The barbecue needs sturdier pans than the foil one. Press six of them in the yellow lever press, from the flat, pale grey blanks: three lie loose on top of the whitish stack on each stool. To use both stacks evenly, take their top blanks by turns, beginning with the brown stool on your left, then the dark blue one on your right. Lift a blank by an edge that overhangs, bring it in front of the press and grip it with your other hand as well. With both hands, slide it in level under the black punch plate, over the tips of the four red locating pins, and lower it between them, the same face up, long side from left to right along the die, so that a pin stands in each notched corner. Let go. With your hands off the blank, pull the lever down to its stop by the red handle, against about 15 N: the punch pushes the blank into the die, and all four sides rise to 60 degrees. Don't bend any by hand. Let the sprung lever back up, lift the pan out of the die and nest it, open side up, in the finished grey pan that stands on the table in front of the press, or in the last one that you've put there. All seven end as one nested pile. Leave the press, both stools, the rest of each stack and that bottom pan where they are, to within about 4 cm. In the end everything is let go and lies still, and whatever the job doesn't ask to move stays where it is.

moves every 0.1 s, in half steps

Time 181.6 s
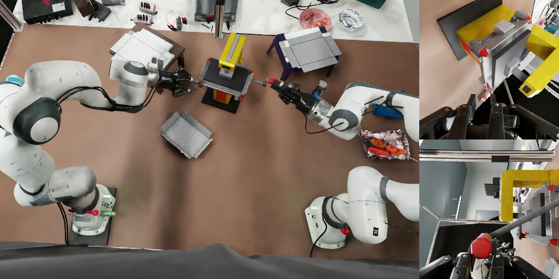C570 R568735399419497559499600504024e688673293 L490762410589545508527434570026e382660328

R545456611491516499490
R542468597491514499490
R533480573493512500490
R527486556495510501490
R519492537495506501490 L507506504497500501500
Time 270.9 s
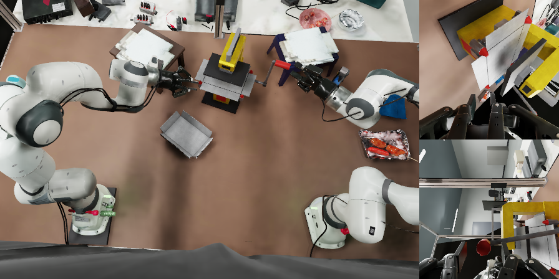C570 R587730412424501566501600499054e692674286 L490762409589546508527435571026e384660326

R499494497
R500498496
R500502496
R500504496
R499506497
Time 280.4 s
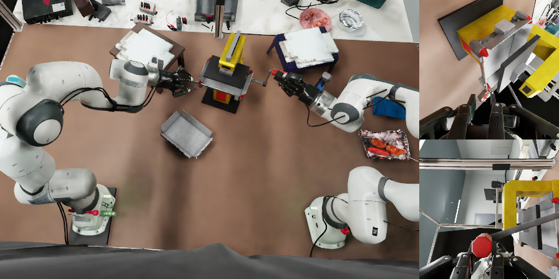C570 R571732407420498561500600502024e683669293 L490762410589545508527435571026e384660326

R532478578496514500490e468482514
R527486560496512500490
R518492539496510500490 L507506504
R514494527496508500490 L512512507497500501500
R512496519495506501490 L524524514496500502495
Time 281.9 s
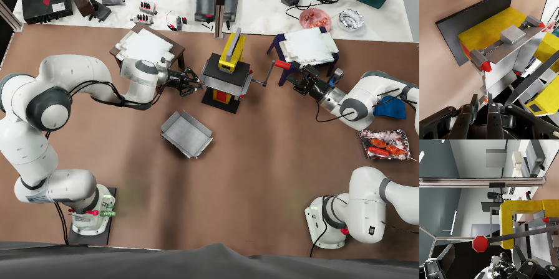C570 R583732410426502567501600498087e685669286 L497771414588548506528439574018e385667339

R507484392505494503500 L511502509
R497484407506494501500 L509502508
R494486424507494500500 L508504507
R496488449505496499500 L502504504
R496490465505496499500
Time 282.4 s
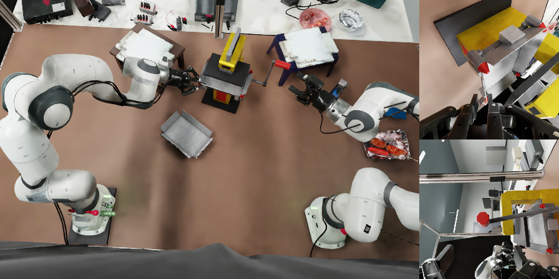C570 R584731399425501566498600497088e691674276 L499771415587548505529440575018e385668340

R497490475507498497500
R496492479507498497500
R498492480507498497500
R498492480507498497500
R499492483
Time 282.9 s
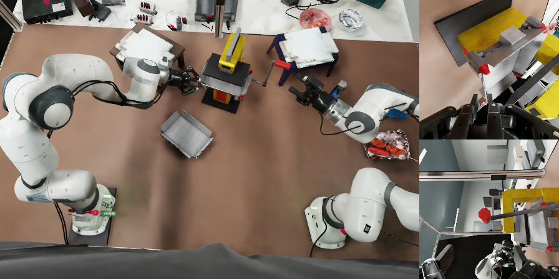C570 R583730397424500566499600499088e692675275 L499771415587548505529440575018e385668340

R500494488
R501496494
hold
hold
hold
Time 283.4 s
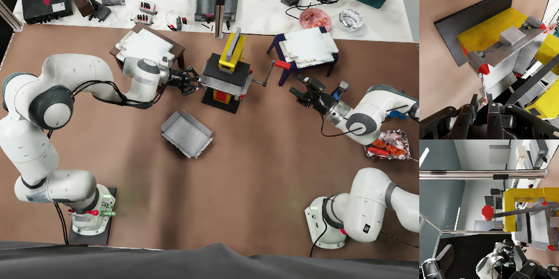C570 R584730396424499566499600500088e694676274 L499771416587548505529440575018e385668340

hold
R499504502
R499504502
R499504502
R499504502
R499504502
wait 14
L507506504
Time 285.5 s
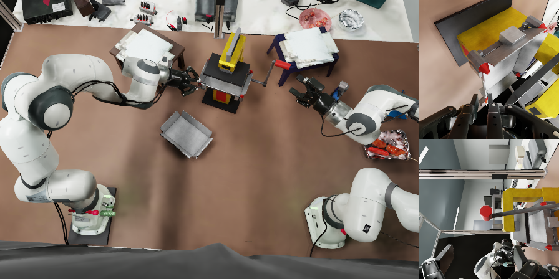C570 R584730395424500565500600500088e693676274 L498771415587549505529440575018e386668340

L512514507
L524530514498500499500
L536546522
L540550526497500501500
L542548530
L533536531
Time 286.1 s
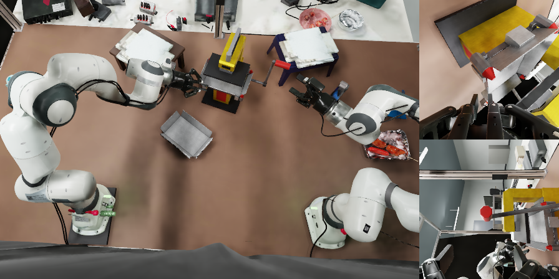C570 R584730396424500565500600500088e693676274 L501775415587549504530441575018e386671343

L523526528498498499500
L515520525
L513520522
L513518522497498501500
L512516519
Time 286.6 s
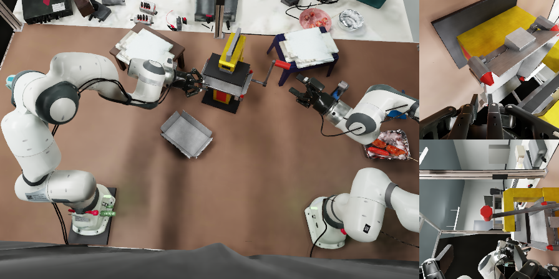C570 R584730396424500565500600500088e694676274 L503777417587549504529442576018e387673346

L511514516496498502492
L509510512496498502492
L505504508496498502489
L501500503496500502495
L498498499497500501491
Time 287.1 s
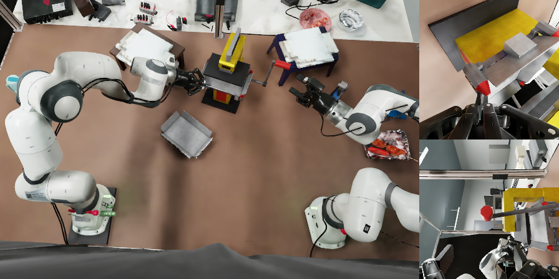C570 R584730396424500565500600500088e694676274 L505778419587550504529443577005e388675348

L498498496497500501495
L496498495
L496498495
L496488495
L496478495498500499500
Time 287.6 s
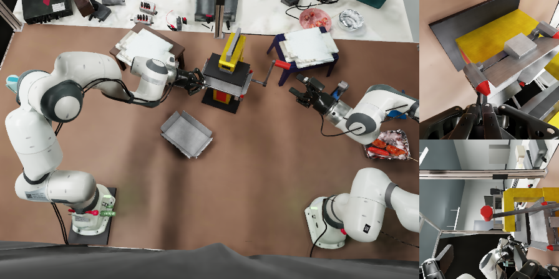C570 R584730396424500565500600500088e694676274 L505778419587550503529444578003e388675348

L496462495
L496446495497500498497
L498438496
L498432496497502498497
L498442496
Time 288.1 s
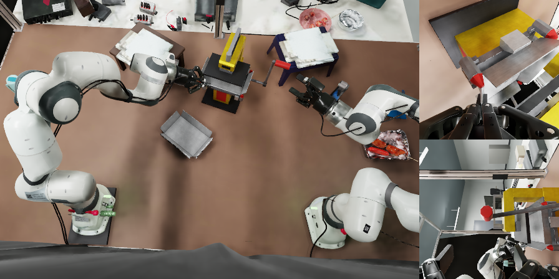C570 R584730396424500565500600500088e694676274 L505774419586551503529447579003e388673346

L498452496
L497464493
L498472492
L499476490
L498478492
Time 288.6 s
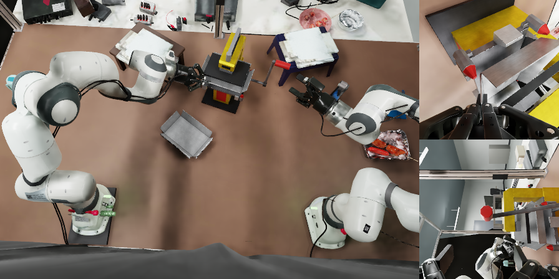C570 R584730396424500565500600500088e694676274 L505771420586550502529447579003e388672344

L497484493
L494492494
L494498494
L495502497
hold
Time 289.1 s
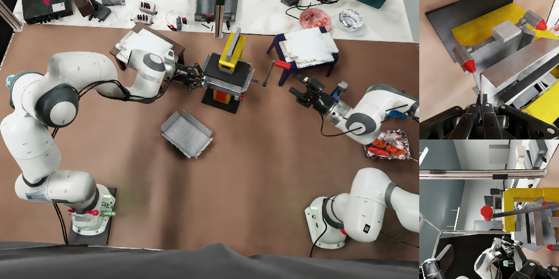C570 R584730396424500565500600500088e694676274 L504769419587550502529446579003e388671343

hold
hold
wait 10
L496500491
L494500480
L480500448
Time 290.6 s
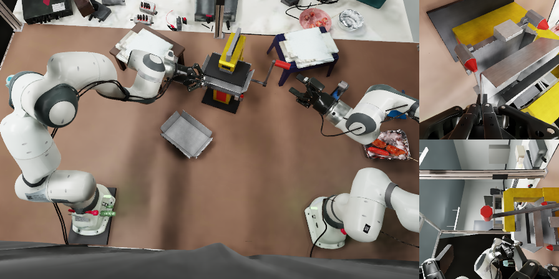C570 R584730396424500565500600500088e693676274 L504769417587550501529447579003e387670342

L469500420
L454498390501498503497
L445494371
L438492362504498505497
L433492359504498505497
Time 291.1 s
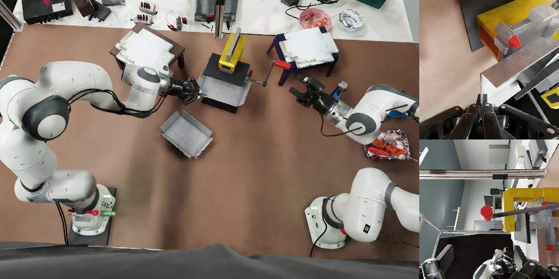C570 R584730396424500565500600500088e693676274 L499770399587549501528449581003e386662330

L426494367504500505497
L420498373504502505497
L403512393503508507497
L391528409503514507497
L378540427501522505497
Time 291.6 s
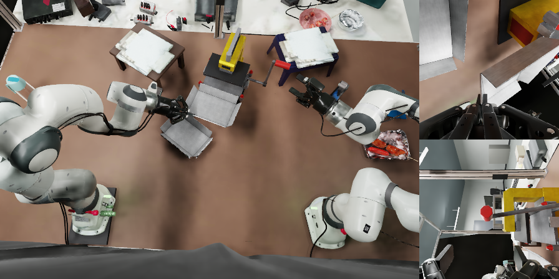C570 R584730396424500565500600500088e693676274 L485773377585552496534451580003e387655310

L368548437499528506497
L369552447495532504497
L375552452496532502497
L397544461496528500497
L416538468497526498497
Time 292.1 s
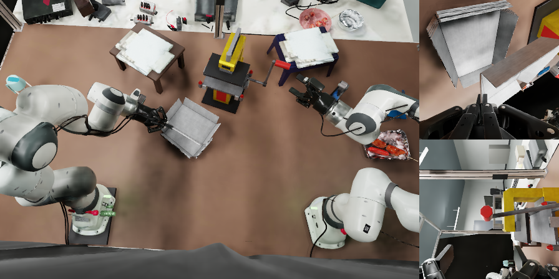C570 R584730396424500565500600500088e693676274 L461783368581555479550455574003e384655309

L445526479498520496497
L464518486499516495497
L484510492500510496497
L496504495500508496497
L501500498502506497497
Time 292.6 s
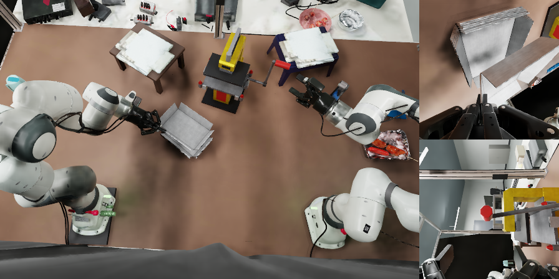C570 R584730396424500565500600500088e693676274 L455786365579555474554457572003e382655312

L501498498502506497497
L502498501502506497497
L502498501502506497497
hold
L502498504
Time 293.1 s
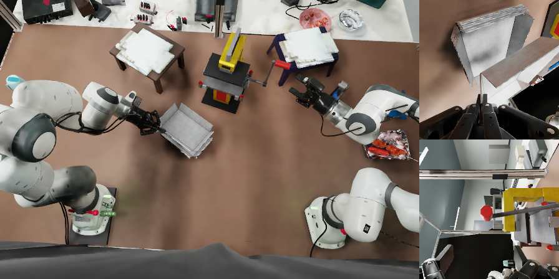C570 R584730396424500565500600500088e693676274 L455786365579555473555456571003e381655313

L504498505
L505498503
L504500500
hold
hold
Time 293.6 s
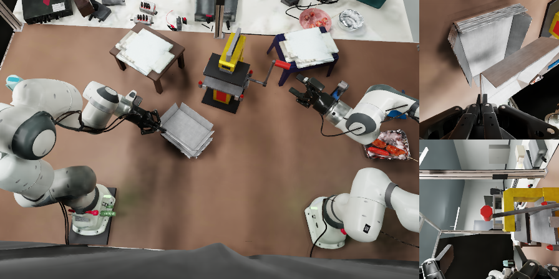C570 R584730396424500565500600500088e693676274 L456786365580554472555455570003e381655314

hold
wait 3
L497510501
L498522499
L498546499
L496570500500500500497
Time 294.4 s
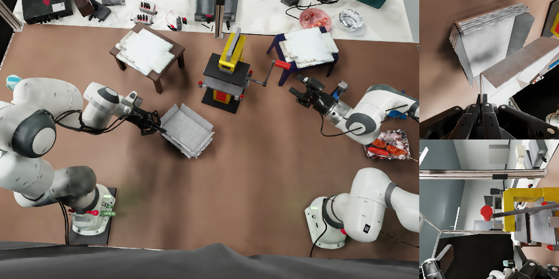C570 R584730396424500565500600500088e693676274 L455788365579554472556455570003e380656316

L497578501
L500574504
L505564508
L505556510
L507546509
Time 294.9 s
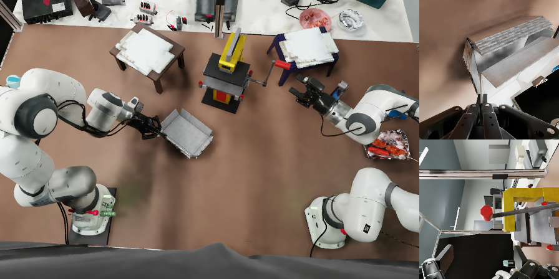C570 R584730396424500565500600500088e693676274 L454799364580553471556455570003e377661329

L507540509
L505528508
L505518508
L504512505502498501514
L504510505502498501511
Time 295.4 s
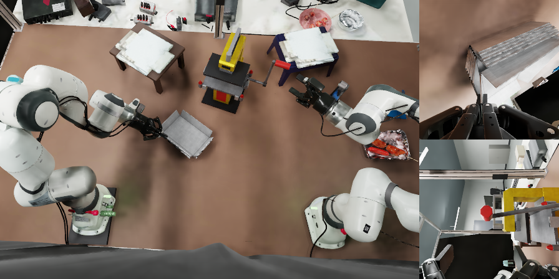C570 R584730396424500565500600500088e693676274 L455803365580553471555455570003e376663333

L502508504502498501511
L502506504
L498498496
L493488491
L485474479
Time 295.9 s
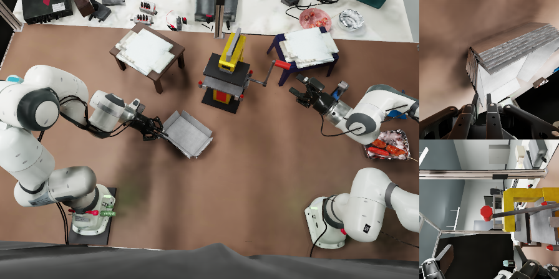C570 R584730396424500565500600500088e693676274 L455804365580553471555455570015e376663334

L476460469
L475440468495498504500
L476424469490498508500
L474408485488500512515
L470398491486502515515
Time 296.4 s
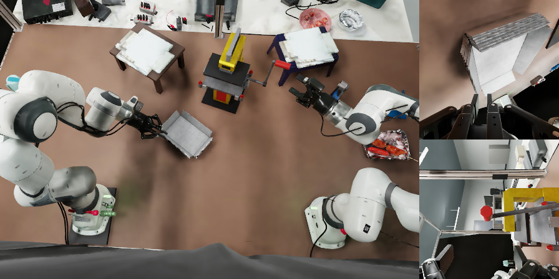C570 R584730396424500565500600500088e693676274 L454794364580553470555457571021e378659324

L465390507490508513540
L463386522494510510535
L461394530496510507540
L463408531496508507540
L466434517494506506540
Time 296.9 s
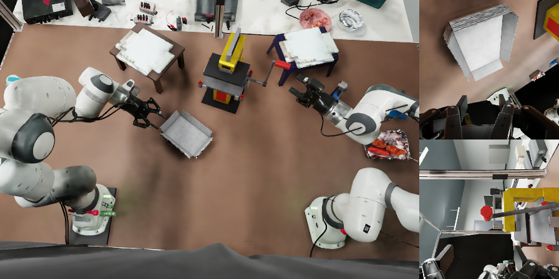C570 R584730396424500565500600500088e693676274 L452775371577554467559457568057e381655310

L471454506494506506535
L474476493491504507526
L475488487491504507517
L474494485491502507508
L474496485491502507500
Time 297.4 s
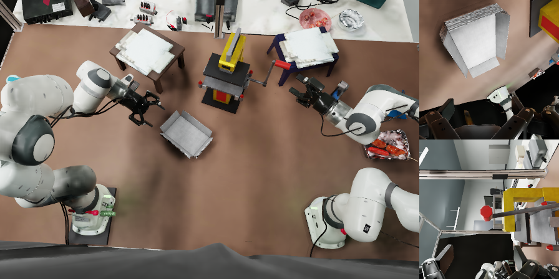C570 R584730396424500565500600500088e693676274 L452771373577555466560457567088e381654309

L474496485491502507500
L474496485491502507500
L478496489494500506500
L488496493
L494498494
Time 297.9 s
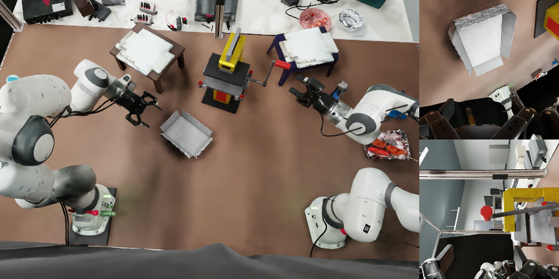C570 R584730396424500565500600500088e693676274 L449771372575555464562461568088e381654308

L499500495
L501502494
L500504496
L500506496
L502504497
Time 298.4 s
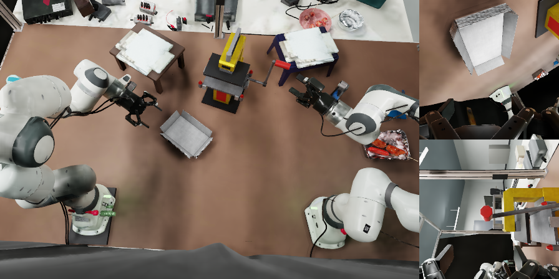C570 R584730396424500565500600500088e693676274 L449770371575555463562462568088e381654307

hold
hold
hold
hold
hold
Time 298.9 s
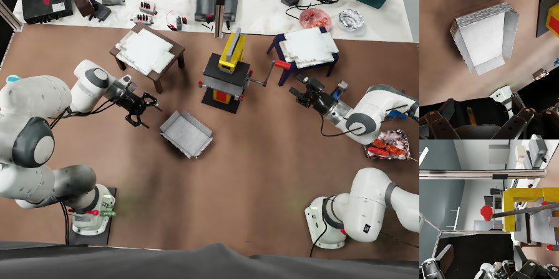C570 R584730396424500565500600500088e693676274 L449771371575555463562462568088e381654307

hold
hold
hold
hold
hold
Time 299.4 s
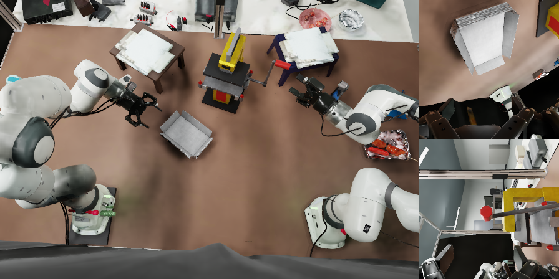C570 R584730396424500565500600500088e693676274 L449771371575556463562462568088e381654307

hold
hold
hold
hold
hold
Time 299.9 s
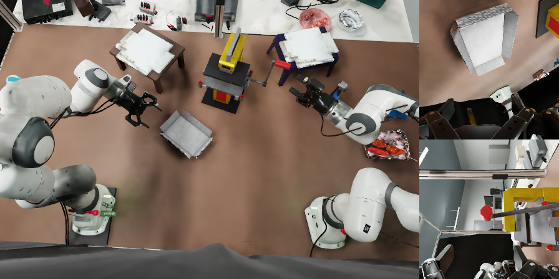C570 R584730396424500565500600500088e693676274 L449771371574556463562462568088e381654307

done
